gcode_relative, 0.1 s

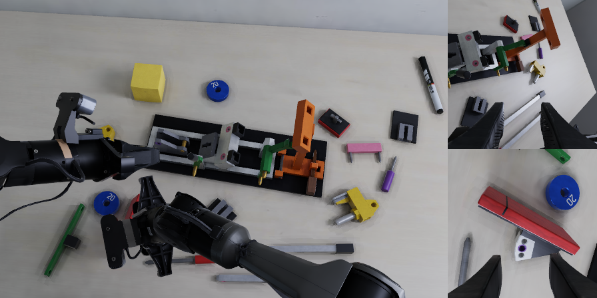R 210 148 99, 17 39 -90, 91 29 30, 38. L 275 134 279, 37 -76 -54, -34 -65 68, 31. Camera -1 -14 951, 40 4 -91, 10 -99 0

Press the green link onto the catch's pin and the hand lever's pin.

T1 G91 G1 X-3.5 Y10.4 Z0.0 A1.9 B2.3 C-2.3 S39.1
T2 G91 G1 X0.0 Y0.0 Z0.0 A0.0 B0.0 C0.0 S31.9
